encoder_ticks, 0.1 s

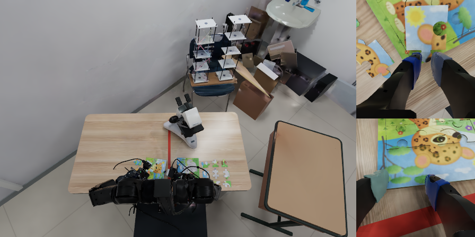R joints 11 24 -67 58 7 15 28, 179 41 15, 25 84 -49, 96 -28 1, 40. L joints -8 -56 58 104 -42 15 37, 179 153 45, 28 -21 -94, -60 -80 0, 11. Camera -155 -47 1329, 51 -1 -86, 0 -100 1
2178,2317,1290,2711,2130,2217,2362,40,1955,1409,2710,3235,1575,2217,2469,11

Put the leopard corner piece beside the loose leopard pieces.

2172,2327,1282,2698,2124,2219,2329,40,2041,1374,2688,3271,1536,2320,2412,5
